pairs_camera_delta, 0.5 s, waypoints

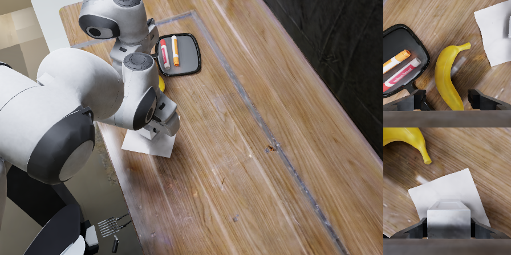R -128 -9 1150, -1 52 86, 85 46 -26, 48. L -162 -196 1238, 1 48 88, -47 78 -42, 64. Camera 1042, 0 -50 -86

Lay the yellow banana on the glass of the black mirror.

R: position x=+5 y=+1 z=+11 rotation rx=+0.6 ry=+0.6 rz=-0.3 grip=-43 | L: position x=+20 y=+19 z=+38 rotation rx=-1.8 ry=-2.1 rz=-2.0 grip=-4
